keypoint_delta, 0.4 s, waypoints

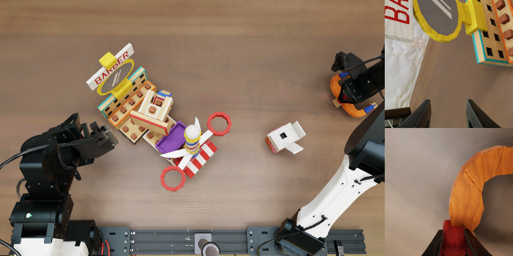R 429 832 347, -15 99 0, 86 12 49, 19. L -249 697 228, 1 50 87, 34 82 -47, 31. Camera 896, 1 96 29, 100 -1 0

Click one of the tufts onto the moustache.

R492505491498496493465496474 L500501500501502498498495502
